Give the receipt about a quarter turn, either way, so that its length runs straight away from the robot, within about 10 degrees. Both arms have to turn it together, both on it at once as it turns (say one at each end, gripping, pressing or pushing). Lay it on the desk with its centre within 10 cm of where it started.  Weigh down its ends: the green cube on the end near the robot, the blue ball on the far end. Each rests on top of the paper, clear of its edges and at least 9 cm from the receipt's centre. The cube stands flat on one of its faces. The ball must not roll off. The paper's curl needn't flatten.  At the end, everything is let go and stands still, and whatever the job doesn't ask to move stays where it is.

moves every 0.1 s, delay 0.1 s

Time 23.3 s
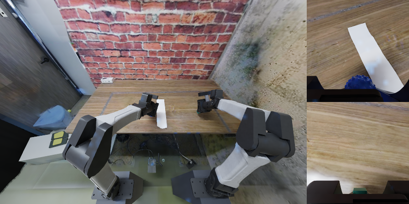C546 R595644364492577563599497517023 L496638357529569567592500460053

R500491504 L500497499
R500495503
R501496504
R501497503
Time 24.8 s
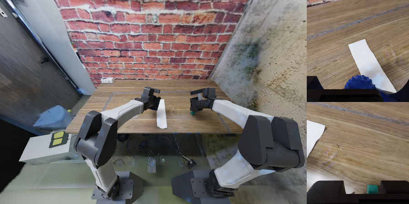C546 R573637362481573566595497531018 L501632369531563572592501460053

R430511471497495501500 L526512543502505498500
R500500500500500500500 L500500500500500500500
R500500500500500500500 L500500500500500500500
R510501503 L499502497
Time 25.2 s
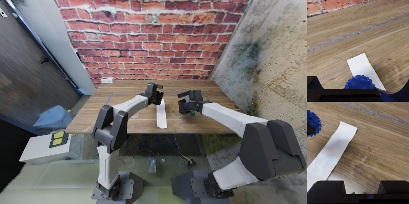C546 R555637358473572564592499540017 L506632380533559573591501458053

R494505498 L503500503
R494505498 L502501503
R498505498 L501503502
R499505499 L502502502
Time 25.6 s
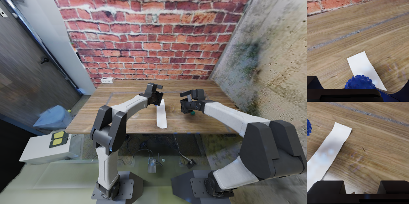C546 R557636358474572564592498539017 L506631379533559573591501458053

R499505499 L502503502
R509505498498502499510 L502502502
R520506498496503498510 L502503502
R538507497494505498517 L501503501
R553507498492507498510 L501504501
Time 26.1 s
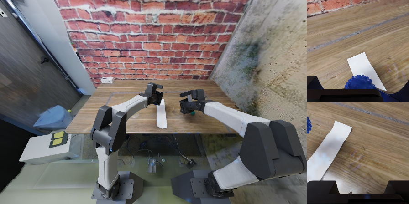C546 R558637357475574563592498539029 L506630379533559574591501458053

R560505501493508498518 L501505500
R557507501493506498510 L501505500
R548511499492504499517 L500505500
R541512499492503500509 L500505500
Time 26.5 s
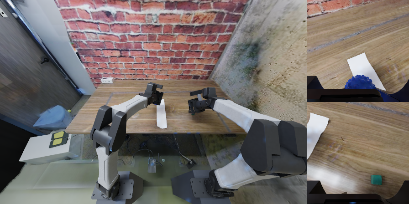C546 R577637356484579560596498529051 L506630380533558574591501458053

R529510501494501500507 L500504500
R522508501496501500500 L500503500
R512507501
R507508500
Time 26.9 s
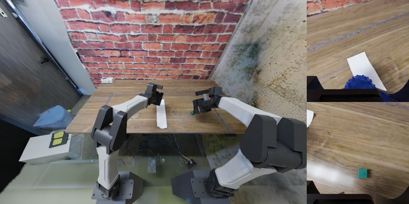C546 R586637356487581557597498526060 L506632380533559573591501458053

R504508500497499502500
R504509500497500502500
R504509500497500502500
R504508500
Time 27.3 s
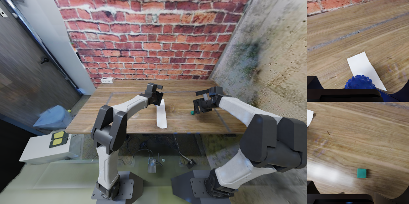C546 R587637356486581556596498526060 L506632380533559573591501458053

R503507499
R501504499
R500501500
hold
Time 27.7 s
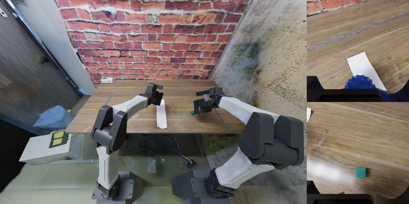C546 R588639356485583554597500526060 L506632380533559573591501458053

hold
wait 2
R501508507500502500500
R501516513501504500500
R500526520501505500500
